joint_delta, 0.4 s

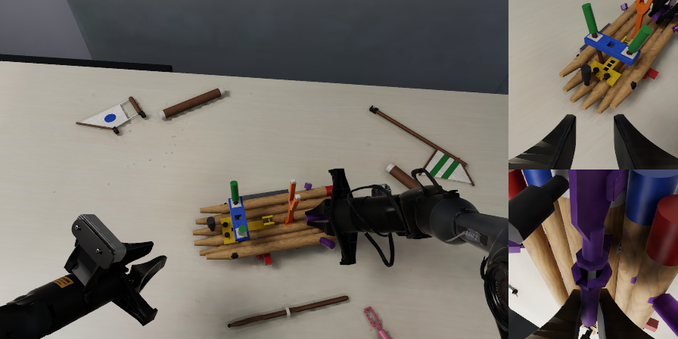R joints 17 108 -47 77 36 16, 335 -109 66, 26 60 -76, -88 -18 -44, 11. L joints -34 43 -15 -48 12 50, 199 150 153, 66 -51 -55, -61 -79 0, 26. Camera -8 -31 734, 55 6 -83, 10 -99 0

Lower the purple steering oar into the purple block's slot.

R498503501506508496514 L500500500500500500501
